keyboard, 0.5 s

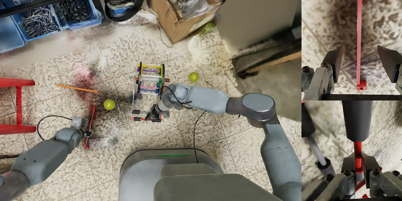R 63 1040 -68, -53 69 -49, -5 -60 -80, 10. L -290 1040 -130, 0 100 0, 98 0 -20, 50. Camera 1105, 9 100 5, 100 -9 0

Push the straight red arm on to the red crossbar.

R> x10 L> a5 f8 s29 k6 j1 x23
